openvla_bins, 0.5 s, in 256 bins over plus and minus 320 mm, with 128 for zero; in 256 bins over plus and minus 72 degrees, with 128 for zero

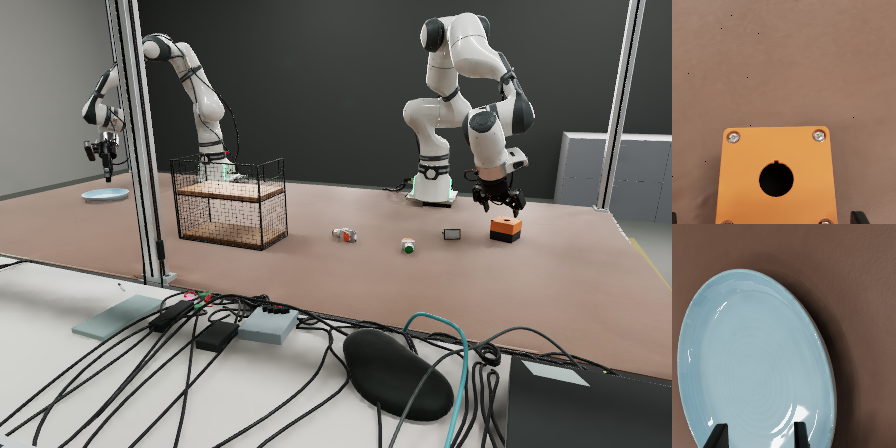R -1025 -208 2043, 19 90 -38, -26 42 87, 38. L 509 -32 1396, 40 66 64, 73 20 -65, 89. Camera 468, 0 -96 -29

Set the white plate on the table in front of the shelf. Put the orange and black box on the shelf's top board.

126 141 131 128 128 128 108 130 131 130 128 128 128 254
